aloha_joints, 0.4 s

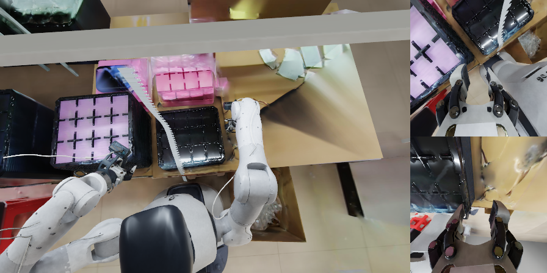R joints 59 -85 -97 -83 86 -9 69, 439 -297 190, -4 8 -100, 5 -100 -8, 56. L joints 70 39 -115 -130 -61 9 -64, 275 162 373, 43 -29 -85, -56 -83 0, 39. Camera 180 -138 1145, 24 -1 -97, -7 -100 0
[1.215, 0.677, -2.011, -2.266, -1.061, 0.153, -1.113, 0.31, 1.023, -1.480, -1.691, -1.455, 1.502, -0.165, 1.202, 0.44]

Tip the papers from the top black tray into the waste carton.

done
